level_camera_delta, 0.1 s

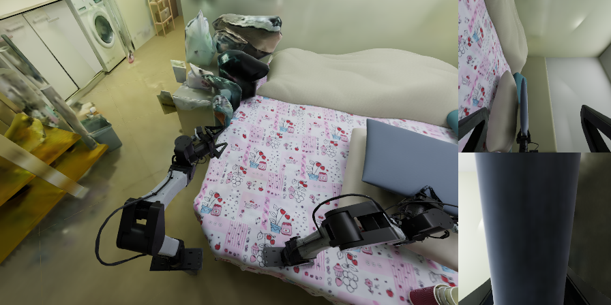R 700 598 290, 67 -1 74, 1 100 1, 47. L -25 548 520, 80 -5 60, -6 -100 0, 98. Camera 852, 0 78 62, 100 0 0

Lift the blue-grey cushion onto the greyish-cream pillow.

R502542499496500506457 L500500500
